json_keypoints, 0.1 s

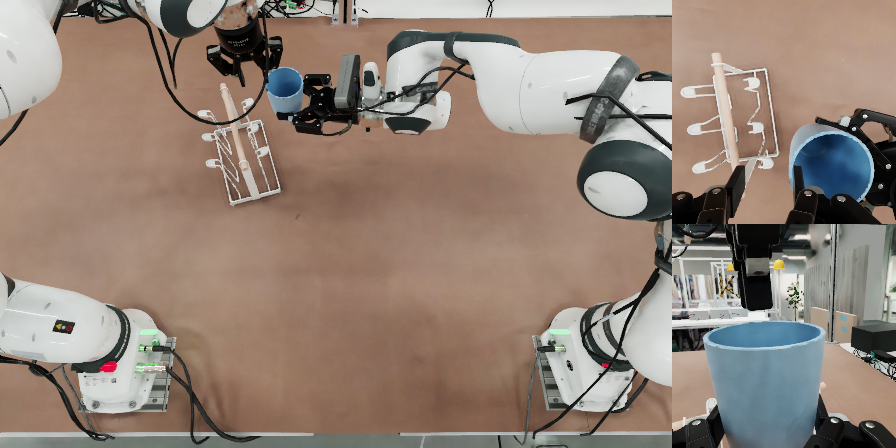R 485 156 256, 15 98 -11, 99 -16 0, 70. L 476 203 344, 5 -2 -100, 14 -99 3, 44. Camera -96 42 1041, 35 0 -94, 0 -100 0
{"right": {"points": [466.5, 38.0, 269.2, 440.4, 162.8, 255.6, 529.8, 148.7, 255.6]}, "left": {"points": [470.3, 205.4, 463.8, 480.7, 171.4, 344.9, 471.8, 234.4, 343.1]}}

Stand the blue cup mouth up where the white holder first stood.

{"right": {"points": [462.8, 36.0, 270.2, 456.1, 157.6, 256.2, 505.8, 149.9, 256.0]}, "left": {"points": [475.0, 191.8, 471.3, 477.7, 152.0, 353.7, 470.9, 215.5, 349.5]}}
